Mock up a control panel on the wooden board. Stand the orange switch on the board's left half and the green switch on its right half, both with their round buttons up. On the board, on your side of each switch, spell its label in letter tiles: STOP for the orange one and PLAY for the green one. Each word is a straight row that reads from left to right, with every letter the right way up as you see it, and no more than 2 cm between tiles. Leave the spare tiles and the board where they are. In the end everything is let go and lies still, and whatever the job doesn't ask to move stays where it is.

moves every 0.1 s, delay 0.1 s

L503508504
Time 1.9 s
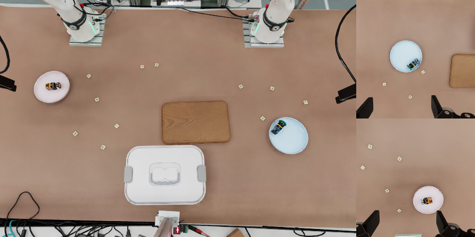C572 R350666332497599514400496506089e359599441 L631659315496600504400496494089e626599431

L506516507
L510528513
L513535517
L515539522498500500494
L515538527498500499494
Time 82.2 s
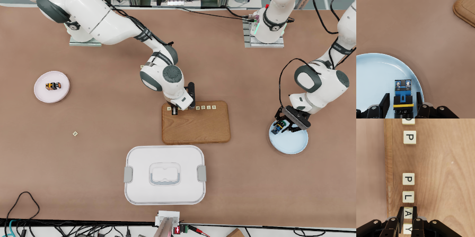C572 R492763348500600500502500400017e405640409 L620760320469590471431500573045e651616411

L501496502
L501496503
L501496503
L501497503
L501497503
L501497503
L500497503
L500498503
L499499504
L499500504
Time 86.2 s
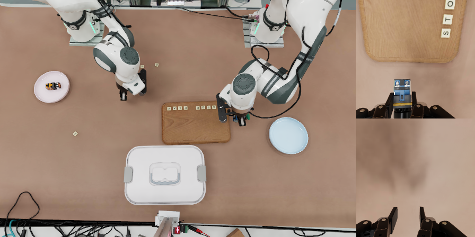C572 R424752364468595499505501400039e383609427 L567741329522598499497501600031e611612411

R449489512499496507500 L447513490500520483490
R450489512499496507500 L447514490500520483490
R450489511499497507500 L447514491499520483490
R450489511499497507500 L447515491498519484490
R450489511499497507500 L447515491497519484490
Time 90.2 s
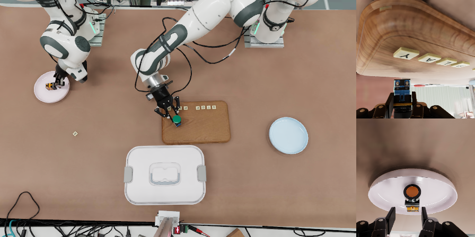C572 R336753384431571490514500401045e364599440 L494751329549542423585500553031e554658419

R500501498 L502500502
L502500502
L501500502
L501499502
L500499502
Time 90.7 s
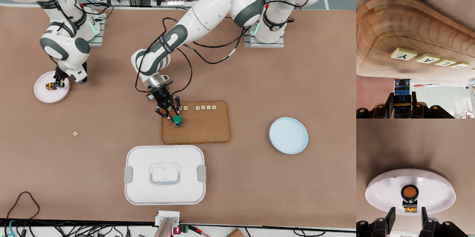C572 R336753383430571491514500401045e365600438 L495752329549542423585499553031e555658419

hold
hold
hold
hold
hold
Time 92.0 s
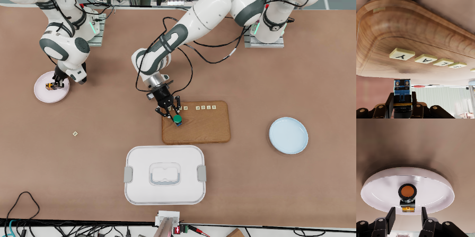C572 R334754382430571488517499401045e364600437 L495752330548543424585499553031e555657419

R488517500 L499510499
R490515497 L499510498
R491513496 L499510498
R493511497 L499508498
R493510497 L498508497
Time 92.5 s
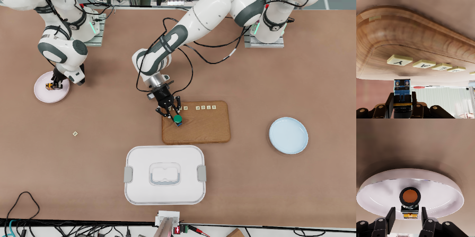C572 R330758383430571489516500401045e364602432 L495753330548543424585499553031e555657418

R493511497 L498508497
R494510497 L498508497
R494510498 L498508497
R494509498 L498507497
R496508498 L498506497
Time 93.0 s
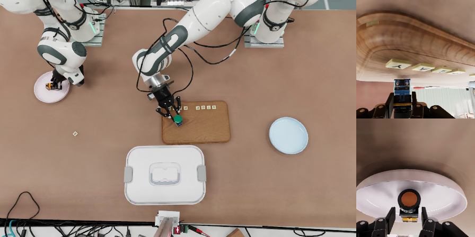C572 R329760382430571489516500401045e364603430 L496754330548543424585499553031e555658418

R497506498 L497505496
R497505498 L497503496
R498505498 L497501496
R498504499 L498500498
R498504499 L499501499
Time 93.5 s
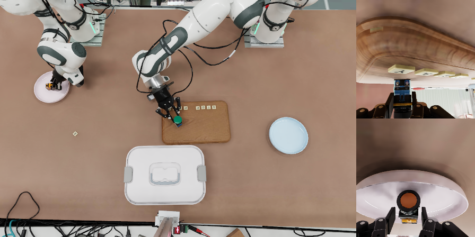C572 R328761382430571489516500401045e364604429 L495755330549543424584500554031e554660418

R498504499
R499502500
hold
hold
hold
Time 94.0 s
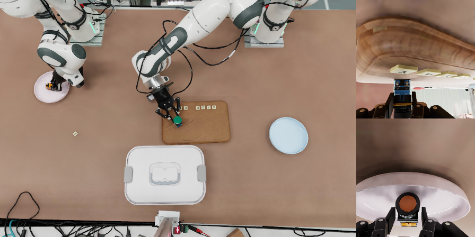C572 R328762382430571490515501401045e364605427 L495755329549543424584500554031e554660418

hold
hold
hold
hold
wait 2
R501498500500500500460 L500500501500500500531
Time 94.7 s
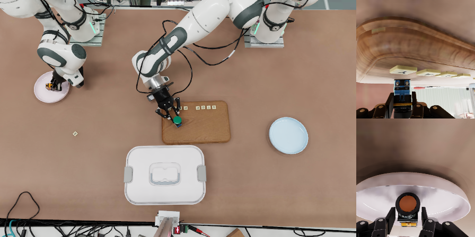C572 R328762382430571490515501401045e364605427 L495755329548542424585500553031e554660418

R501498500500500500460 L500500501500500500531
R501498500500500500460 L500500501500500500531
R501498500500500500469 L500499500500500500523
R501489500500500500469 L496488504500500501510
R501479500500500500469 L492478509
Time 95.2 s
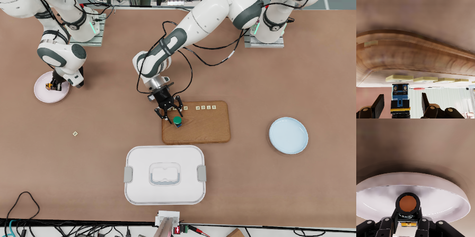C572 R328762382430571490515500401032e363604428 L495757330549542424585499553062e554661419

R501465500 L487468517
R501454503 L486460524
R504446506502501498490 L492454528
R506442509502502497490 L499451530503498501500
R512444509502503495490 L517456525506498502500
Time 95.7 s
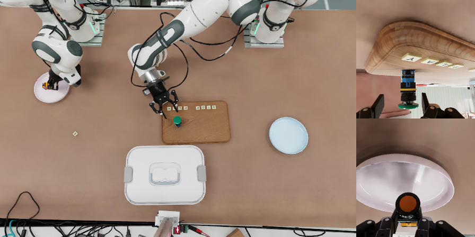C572 R329752379432572489515499401032e362600438 L489748335547542422585501552061e554657421

R518447508502503494490 L534460520508498503500
R527455506503503493490 L550468512511498504500
R534463504503503493490 L559475507513499506500
R540473502503503493490 L563483504513499508500
R543481500504504493490 L564486503513500508500
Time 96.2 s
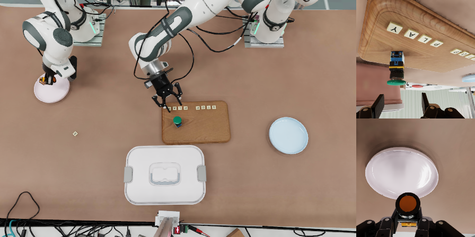C572 R338736377440579492510498401031e360595459 L496738338546550427585500553061e561641421

R545488496504504493490 L564489505513500508500
R546492493504504492490 L562490507513499508500
R547495491504504492490 L561490508513499508500
R547498491505504492490 L560489508513500508500
R548500490505504492490 L560488508512500508500
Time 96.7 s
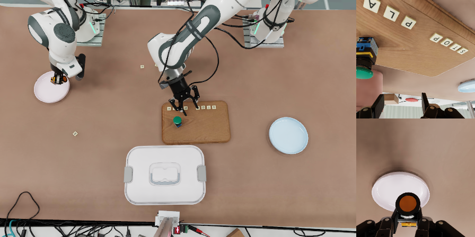C572 R354732375450586494505496400031e360595462 L515736333541564435584500554061e576624417

R549502489505504492490 L560488508512500507500
R549504489505504493490 L559488509512500507500
R550505489506504492490 L558488509512500507500
R551505489506504492490 L557488509512499508500
R551505489505504492490 L556488509512499508500
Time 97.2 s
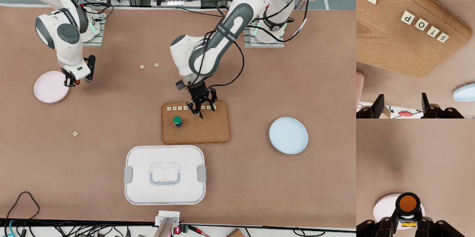C572 R371731370460592497499496400031e362595459 L533735330535575444585500553062e590614418

R551505488505504492490 L556488509512499508500
R553506488505504491490 L556489508512499508500
R553506489504504491490 L555489508511499507500
R554507488504503491490 L555489508511499508500
R555507488503503490490 L554489507510499508500
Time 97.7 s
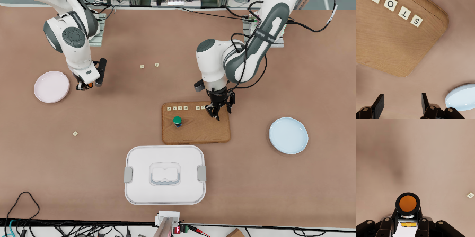C572 R388730366471596499493497400031e366596453 L551733327528586457585499553062e602607421

R555508488503503490490 L553489507510499508500
R556508487503504490490 L553489506510499508500
R556508487503504490490 L553489506510499508500
R556508487503504490490 L552489506509499508500
R557508488502504490490 L552489505509499508500
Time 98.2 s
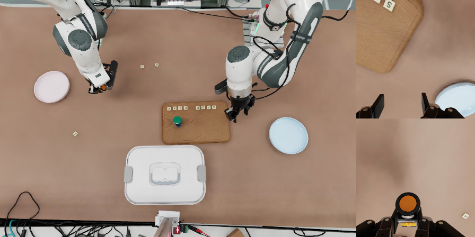C572 R405730361482598500488497401031e369597448 L568732324520593470585499553061e610604424

R558509488502505489490 L552489505509499507500
R558509489502505489490 L550489505509499507500
R558508488502505490490 L548489505508499507500
R558508488502506490490 L546490505508498507500
R558508488502506490490 L544490505508498506500
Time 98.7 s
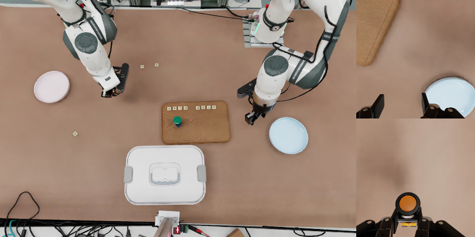C572 R423730357495600498484498401031e373599443 L586731321512598482585499552061e616602425

R559509489501506490490 L537490507507498505500
R559509489501505490490 L530489506506498503500
R558509489501505490490 L524489506504498503500
R559509489502505489490 L515490507503498502500
R559509489502506489490 L509491508
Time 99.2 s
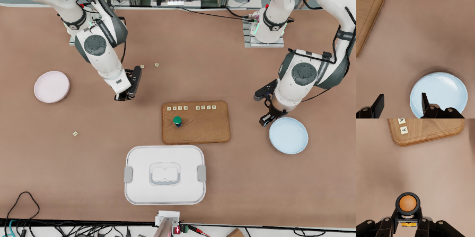C572 R440730352506600496479497402031e378602437 L598730320507599489585500552062e620602425

R559509489501506489490 L505492509
R559509489501506489490 L503492509
R560510489501506489490 L503492509
R559510490501506490490 L503492508
R560510489501506490490 L504494507
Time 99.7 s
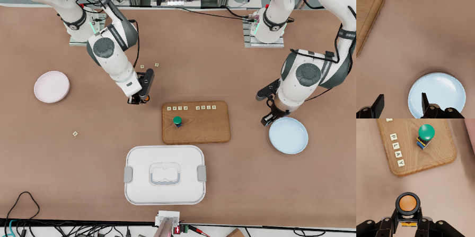C572 R458730347519598492473497404031e382606432 L599729320506599491585500553062e620602425

R561509489501505489490 L503497506
R560509489501505489490 L503500505
R560510489501505489490 L502502504
R560510489501506489490 L501502502
R559510489501506490490
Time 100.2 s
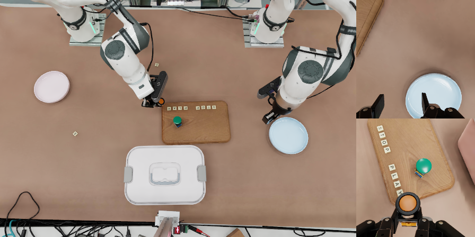C572 R476730342530595487468497405031e388610427 L600727322506599491584500554062e620601427

R560510489500506490490 L499501498
R560510489500506489490 L499500497
R560511489500505489490 L499500497
R559511489500505489490 L499500497
R560511488500505489490 L499500497
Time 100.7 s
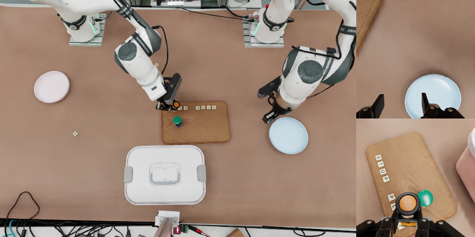C572 R494729338539590481462497407031e394617422 L600728323506599492584499554062e620601427

R559511488500506490490 L499500498
R559513489500506490490
R559514488500506490490
R557519487499506490490
R556523486499506490490
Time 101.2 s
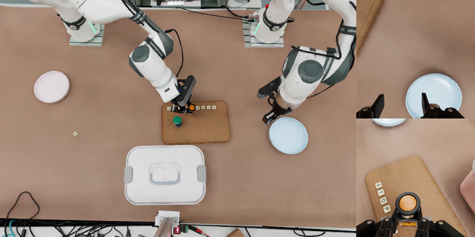C572 R512729334548584475457498410031e402625418 L599727322506599491584500554062e620601427

R552532487498506490490
R549538487498505490490
R536534490499504493490
R528536492499504494490
R523535493500505494490
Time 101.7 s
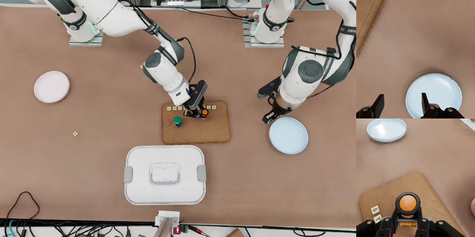C572 R526736330556577469453498412031e410638414 L599727322506599491584500554062e620601427

R520533495500505494490
R517529497500504495490
R514528498500503496490
R512526499501503496490
R510524500501503496490
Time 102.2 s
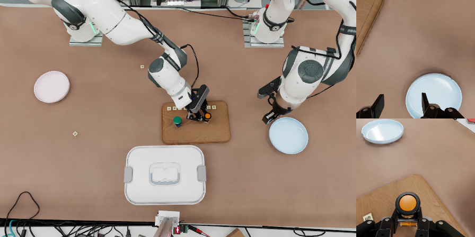C572 R530744328558573465451498413031e414646412 L599727322506599491584500554062e620601427

R509523501501503496490
R509520502502503497490
R509520503502502497490
R509520503502502497490
R508521503502502497490
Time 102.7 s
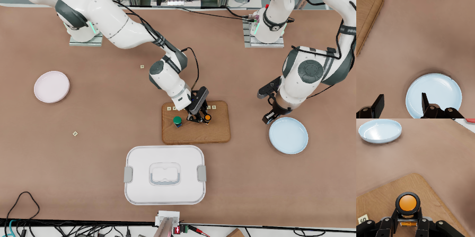C572 R530747327560571463449498414031e415650412 L599727322506599491584500554062e620601427

R507520503502502498490
R507517502502502498490
R507514502502501498490
R507512502503501498490
R506512503503501499490
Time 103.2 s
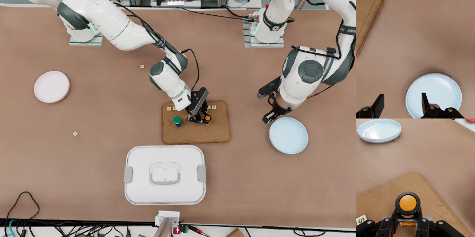C572 R531749327560571462449498414031e416652411 L599727322506599491584500554062e620601427

R506513503503501499490
R504513502
R504510501
R503505501
hold
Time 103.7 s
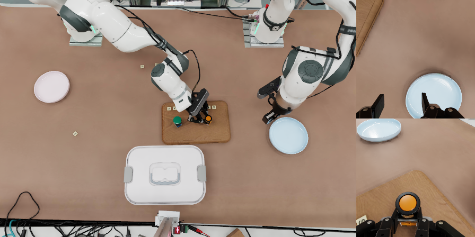C572 R532753328561571463448501415031e417655411 L599727322506599491584500554062e620601427

R500498501
R499498501
R499499502
R498499502
R498499502
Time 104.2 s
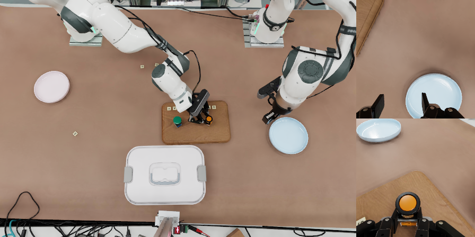C572 R533753328561570463448501415031e417656411 L599728322506599491584500554062e620601427

R498499502
R498499501
R498498501
R498498501
R498500501
R498502501
R498506501
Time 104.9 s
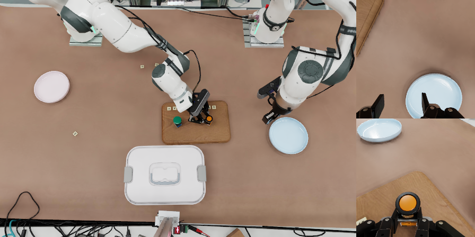C572 R533753328561571464448501414031e417655411 L599728322506599491584500554062e620601427

R498508501
R498509501
R498511501
R498512500
R498512500
R498510500
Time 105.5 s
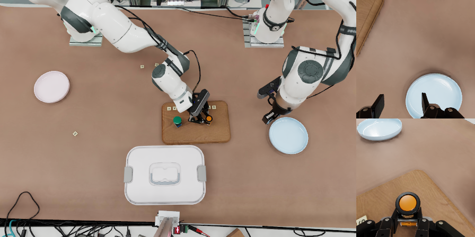C572 R533754328560571464448501414031e417656411 L599728322506599491584500554062e620601427

R499508499
R499507499
R499506499
R499506499
R500505498
R500503498499501499531
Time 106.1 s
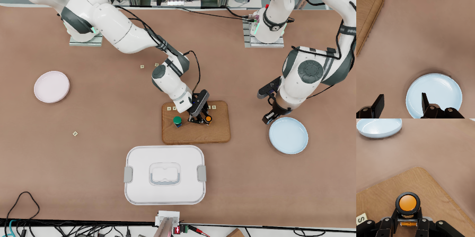C572 R532756329560572465448501414031e417656410 L599728322506599491584500554062e620601427

R501500497498501499531
R501499497498501499531
R501498498499500499522
R496493502500500500508
R490487506
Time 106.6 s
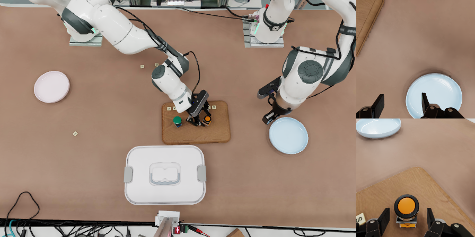C572 R532756328560571463448500415062e417656410 L599728322506599491584500554062e620601427

R482479511
R475472517
R470465521
R468461523
R470457522502499502500
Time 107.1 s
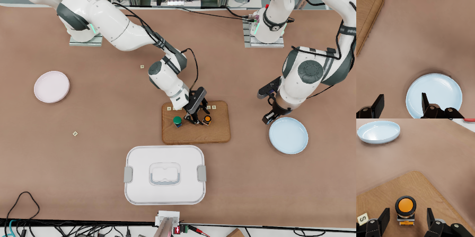C572 R529749329561569461447500415062e415650411 L599728322506599491584500554062e620601427

R473456521502499502500
R477460519502499502500
R480465518503499502500
R484478516503499502500
R486490514504500502500
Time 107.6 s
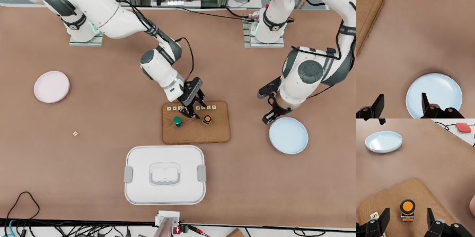C572 R524734332562568461448498415062e409637414 L599728322506599491584500554062e620601427

R488498512504500502500
R490501511505500502500
R491501510504500502500
R491499509504500502500
R492498508504500501500
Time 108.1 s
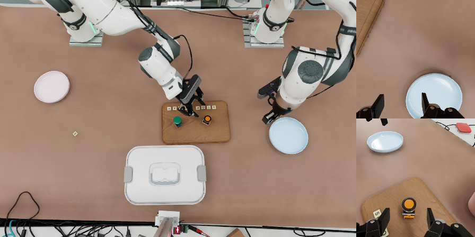C572 R523733333561569461448498415062e408634415 L599728322506599491584500554062e620601427

R494497506503500501500
R496497504
R498499502
hold
R502502500
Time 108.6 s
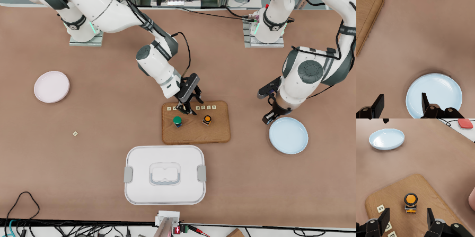C572 R521732335560571464448500414062e406632415 L599728322506599491584500554062e620601427

R502502498
R503501498
R503501498
R503501498
R503501498
R503501498
R503501498
R503501498
R503501498
R502501497
R502501497
R502500497
R501500497
R501499498
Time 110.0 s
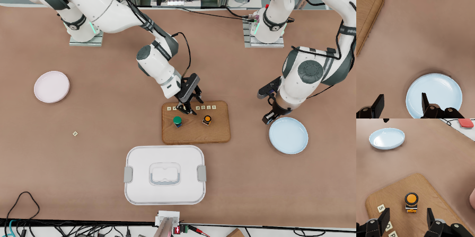C572 R521733335560571464448501414062e406632415 L599728322506599491584500554062e620601427

hold
hold
hold
hold
hold
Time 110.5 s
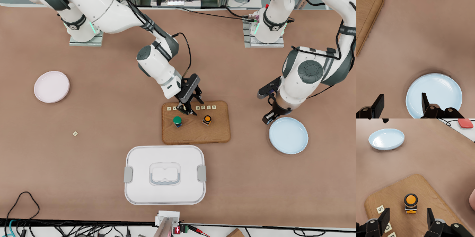C572 R521733335561571464448501415062e406632415 L599728322506599491584500554062e620601427

done
